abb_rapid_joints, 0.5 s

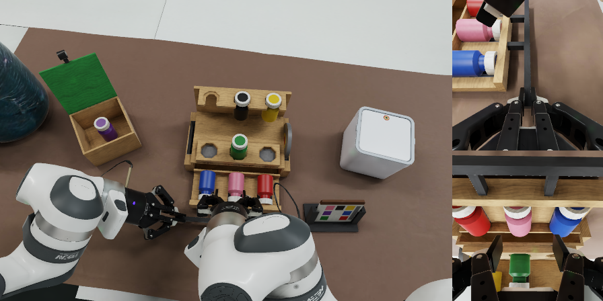R joints 28 4 26 -135 -72 145 -68, 385 30 93, 65 4 -76, -7 100 -1, 63. L joints -41 -13 15 -162 -85 141 138, 322 150 39, 4 -74 -67, -100 -6 0, 11. Camera 181 24 777, 42 4 -91, 13 -99 1
T_ROB_R: MoveAbsJ [28.3,4.0,26.4,-134.8,-72.5,145.3,-68.5], vmax, fine, tool0;
T_ROB_R: g_MoveTo 62.5;
T_ROB_L: MoveAbsJ [-41.0,-12.5,14.5,-162.5,-84.8,140.7,138.4], vmax, fine, tool0;
T_ROB_L: g_MoveTo 11.4;

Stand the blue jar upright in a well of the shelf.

T_ROB_R: MoveAbsJ [32.5,13.8,27.9,-124.1,-72.3,138.5,-67.1], vmax, fine, tool0;
T_ROB_R: g_MoveTo 63.1;
T_ROB_L: g_MoveTo 0.0;
